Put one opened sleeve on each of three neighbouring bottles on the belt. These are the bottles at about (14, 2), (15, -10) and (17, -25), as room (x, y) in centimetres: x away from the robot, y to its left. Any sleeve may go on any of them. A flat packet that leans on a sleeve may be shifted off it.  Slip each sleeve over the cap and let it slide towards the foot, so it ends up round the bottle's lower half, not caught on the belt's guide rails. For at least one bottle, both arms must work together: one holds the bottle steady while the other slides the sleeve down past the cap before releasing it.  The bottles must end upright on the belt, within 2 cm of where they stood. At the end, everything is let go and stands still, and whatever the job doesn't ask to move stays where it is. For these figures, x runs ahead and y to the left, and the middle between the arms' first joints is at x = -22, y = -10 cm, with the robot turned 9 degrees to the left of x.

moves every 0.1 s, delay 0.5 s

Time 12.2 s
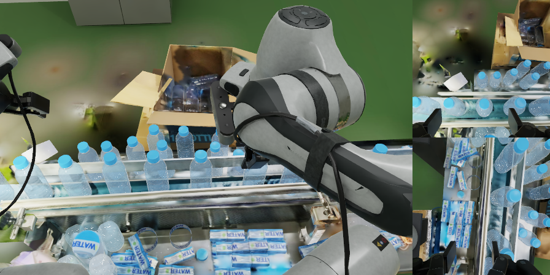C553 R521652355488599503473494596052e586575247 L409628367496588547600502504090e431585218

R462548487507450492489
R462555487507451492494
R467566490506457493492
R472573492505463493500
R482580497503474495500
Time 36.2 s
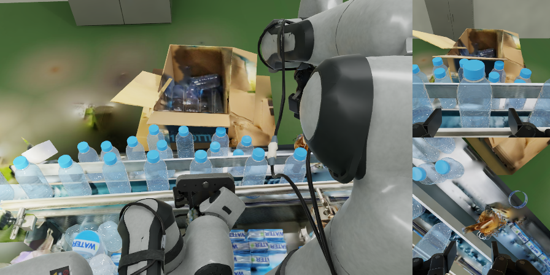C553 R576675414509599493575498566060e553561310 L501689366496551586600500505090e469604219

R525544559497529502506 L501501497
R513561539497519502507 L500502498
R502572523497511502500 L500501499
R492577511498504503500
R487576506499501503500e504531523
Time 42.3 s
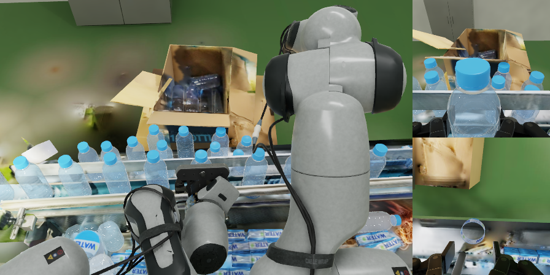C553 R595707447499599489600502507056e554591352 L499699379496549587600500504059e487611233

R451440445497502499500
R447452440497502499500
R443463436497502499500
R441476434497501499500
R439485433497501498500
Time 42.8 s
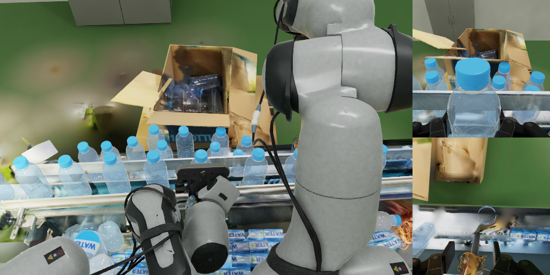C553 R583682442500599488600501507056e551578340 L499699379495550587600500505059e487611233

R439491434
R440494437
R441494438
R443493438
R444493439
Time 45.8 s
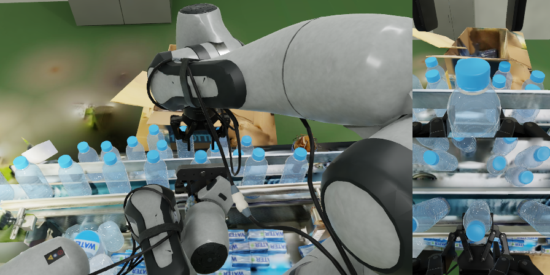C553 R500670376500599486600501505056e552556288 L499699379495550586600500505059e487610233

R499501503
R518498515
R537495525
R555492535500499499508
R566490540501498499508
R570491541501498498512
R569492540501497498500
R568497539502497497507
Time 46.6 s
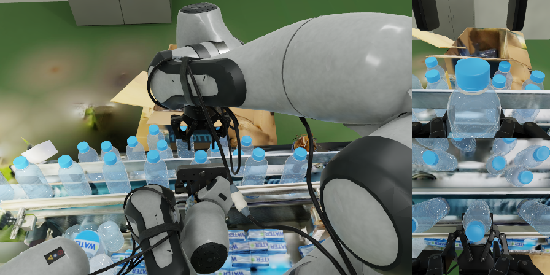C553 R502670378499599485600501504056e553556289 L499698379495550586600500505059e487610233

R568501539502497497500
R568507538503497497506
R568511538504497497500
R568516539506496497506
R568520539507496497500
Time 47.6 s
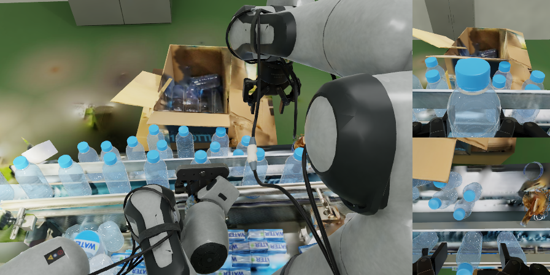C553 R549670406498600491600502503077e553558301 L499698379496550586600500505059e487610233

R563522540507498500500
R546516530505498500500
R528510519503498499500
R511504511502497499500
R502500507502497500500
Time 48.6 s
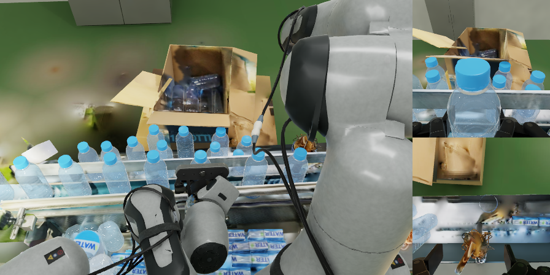C553 R585681426500600501600500503084e552564321 L499699379496550586600500505059e487610233

R500501498
R499501497
R499501497
R498500497
R499499498
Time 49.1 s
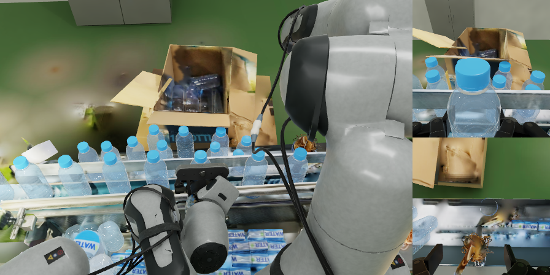C553 R585681427500600503600500505084e552564321 L499699379496550586600500505059e487610233

R499498499
R499498499
R499498499
R503519505497500500500
R508540512494500500500
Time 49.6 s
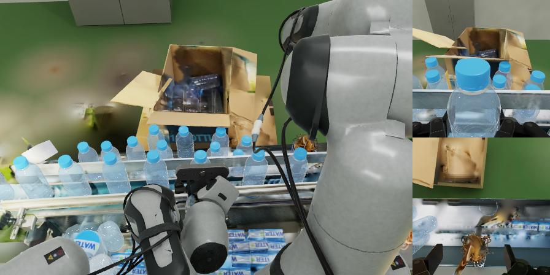C553 R585682427500600503600500505084e553565322 L499699379496550586600500505059e487610233

R513559519491500499500
R519574526488499498500
R522580532488499497500
R522582535487499497500
R518582529489499497500
R515579522491499498500
R510575513493499499500
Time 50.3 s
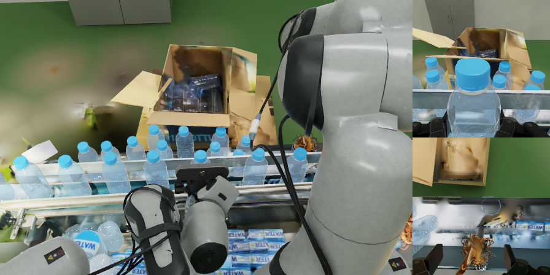C553 R585691428497600499600503505084e552570329 L499699379495550586600500505059e487610233

R508570506496499499500
R506561504
R505553502
R504535504
R504521506
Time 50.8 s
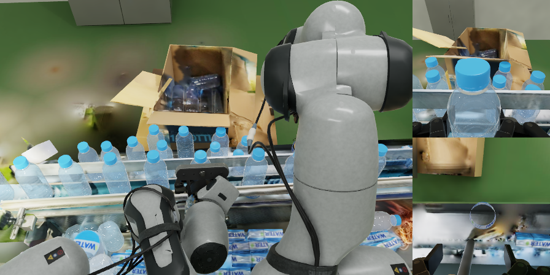C553 R590720434499599488600501505084e552586349 L499699379495550586600500505059e487610233

R504511508
R503507508
R503507507
R503508504
R502508501
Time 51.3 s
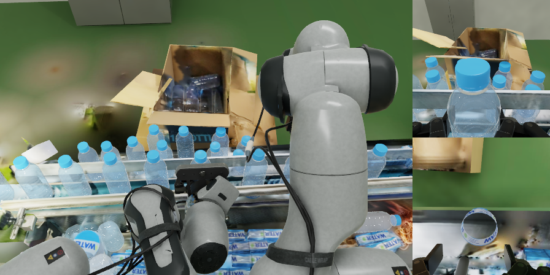C553 R591736432500599486600501505084e553596356 L499699379496550586600500505059e487610233

R501506500
R501502499
hold
R500496499
R500496499
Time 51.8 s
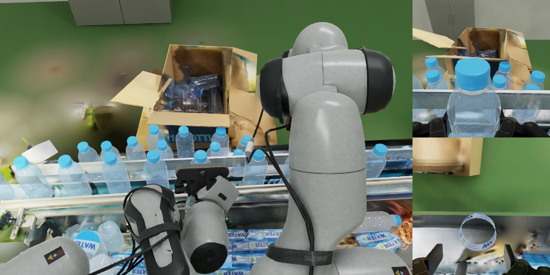C553 R591737435500599487600500505084e553598357 L499699379496550586600500505059e487610233

R500497498
R500498498
R499498498
R499498498
R498498498
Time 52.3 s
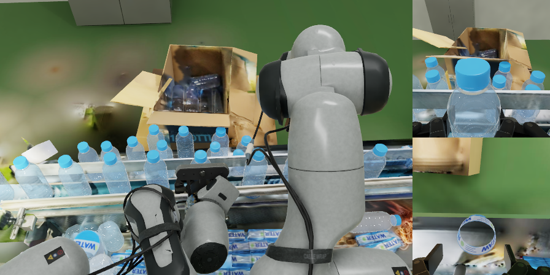C553 R592738435500599486600500506084e553600358 L499699379496550586600500505059e487610233

R498498498
R498507496
R498517495
R498526493
R499534494
R500539496
R501541497
R502532500
R503521502
R503512505
R502506507
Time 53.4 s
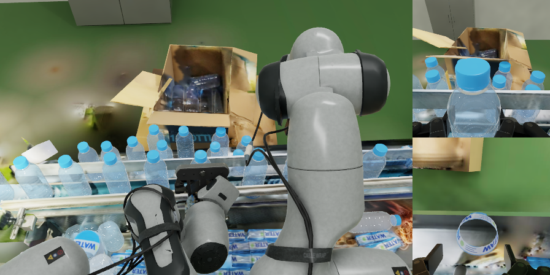C553 R591744432500599484600501505084e553602359 L499699379495550586600500505059e487610233

R502505508
R502505507
R501505506
R501505504
R501504502500500500491
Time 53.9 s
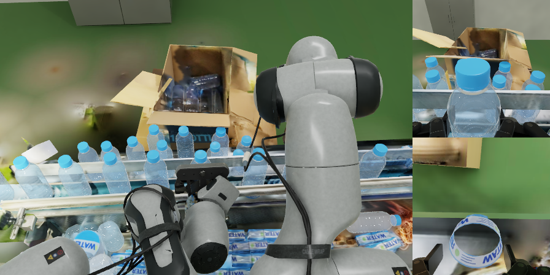C553 R591751430501599484600500505084e553605361 L499699379495550586600500505059e487610233

R501503501500500500491
R501502501500500500481
R500500501500500500489
R500498500500500500481
R499498499500500500487
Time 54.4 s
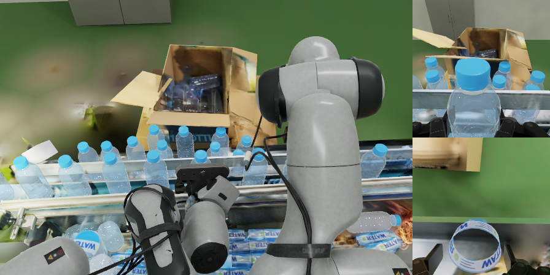C553 R591751432500599486600501505084e554606361 L499699379495550586600500505059e487610233

R499498498499500500488
R499498499499500500488
R500487499499500500488
R500475499
R500454502
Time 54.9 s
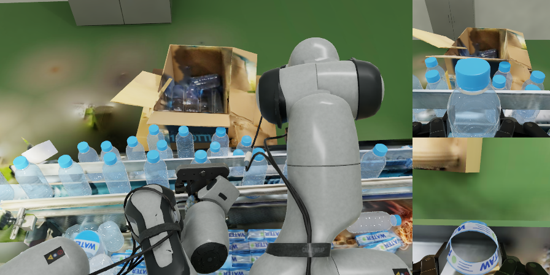C553 R592752432500599486600501505068e554606361 L499699379495550586600500505059e487610233

R499434502
R499418502
R498411501
R497411499
R497414498497501498490
R494418494497501497490
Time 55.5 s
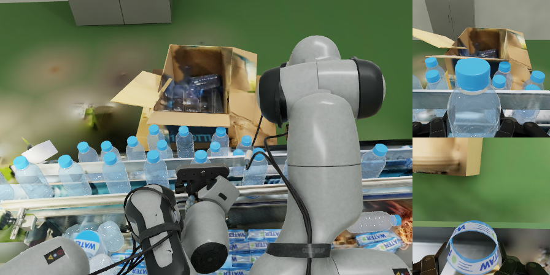C553 R592746436499599488600501505068e554603359 L499699379495550586600500505059e487610233

R491420491497501497490
R483423483497502497490e494458464
R477425476497502497490e494457459
R471428469497502498490
R466431462497502498490
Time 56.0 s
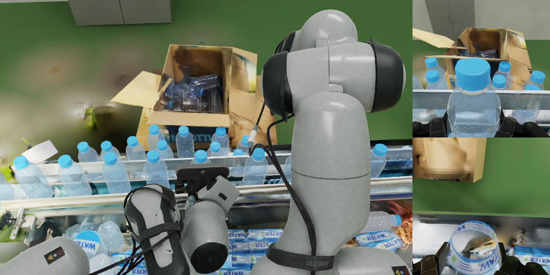C553 R591715441498599488600503507068e553590351 L499699379495550586600500505059e487610233

R460436456497502498490
R456440452497502498490
R450451447498502498490
R447460443498502498490
R443475439498502498490
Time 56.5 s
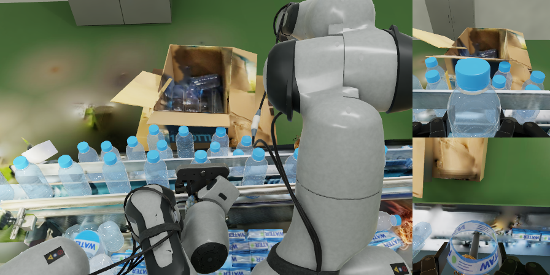C553 R584688439499599488600502507068e551577340 L499699379495550586600500505059e487610233

R441486437498501499490
R440494436
R441498437
R442500440500501497490
R443501441500502497490
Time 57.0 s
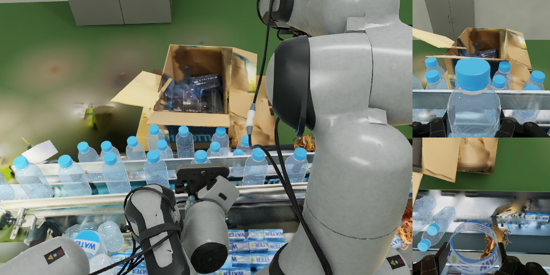C553 R566670428499599488600501506068e549566324 L499699379495550586600500505059e487610233

R444500442501502497490
R445500443501501497490
R446500444501501497490
R447500444502501498490
R447500445502501498490
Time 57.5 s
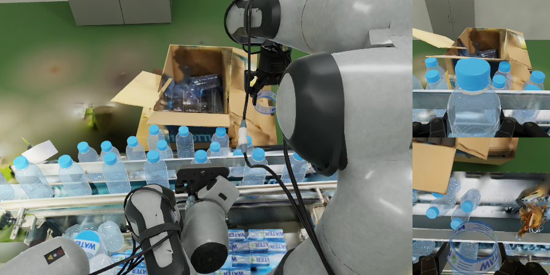C553 R541670410499599485600502506068e549560308 L499699379495550586600500505059e487610233

R447500445502501498490
R446500445
R445500446
R463500459
R482500472501503500490
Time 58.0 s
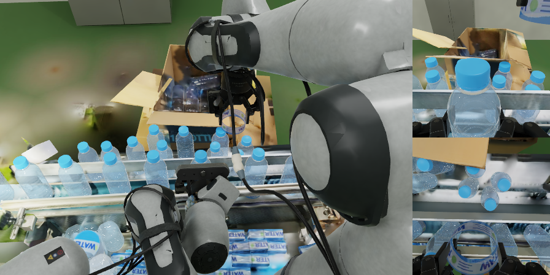C553 R518670393500599484600501507068e549557298 L499699379495550586600500505059e487610233

R499499483501503500490
R505499489500504501490
R506499489500503501490
R505499489501503501490
R505498490
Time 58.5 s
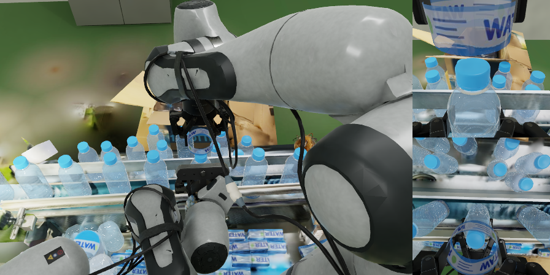C553 R498671379502599486600500508068e550556291 L499699379495550586600500505059e487610233

R503498492
R501498495
R499499498
hold
R498502502
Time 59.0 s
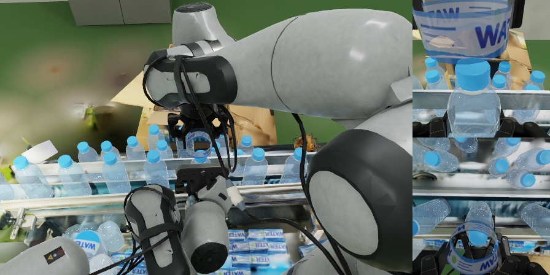C553 R499671377501599486600500506068e551556290 L499699379495550586600500505059e487610233

R498502502
R499502502
R499502502
R500502502
R500502502
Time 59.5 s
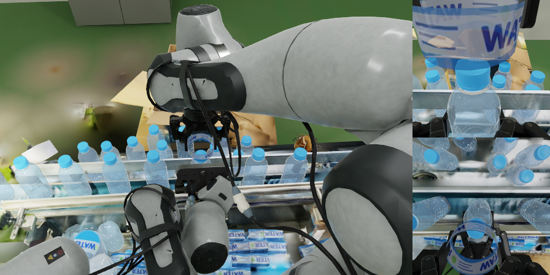C553 R500670375500599487600501505068e552556287 L499699379495550586600500505059e487610233

R500502502
R500502502
R500512502
R500523502
R501532501
R502537500
R502538499
R501537498
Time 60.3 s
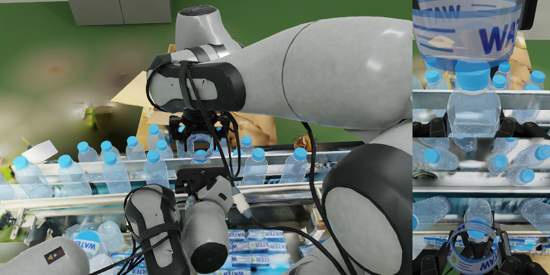C553 R500671376500599487600501505068e552556288 L499699379495550586600500505059e487610233

R501531498
R500525498
R499515498
R499507498
R499501498
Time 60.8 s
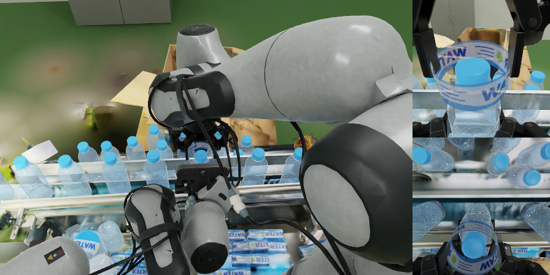C553 R500684376501599487600500504068e548557293 L499699379495550586600500505059e487610233

R499499498
R499498498
R499498498
R499498498
R500498498
